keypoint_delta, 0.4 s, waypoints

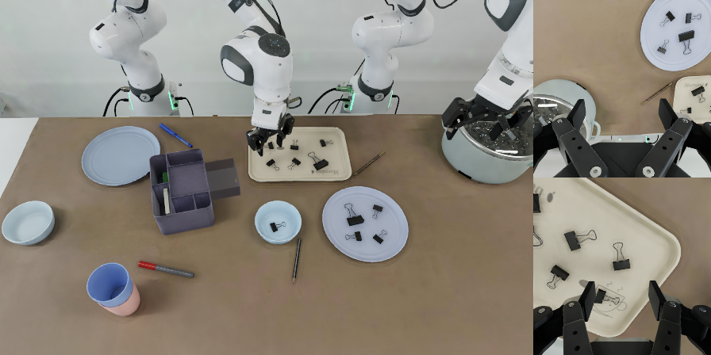R 25 818 689, 0 100 0, -85 0 -53, 62. L 441 579 525, 3 100 7, -100 3 5, 88. Camera 886, 2 81 58, 100 -2 0

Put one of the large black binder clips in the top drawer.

R640519490504500503496500498 L500500500496500500505500500
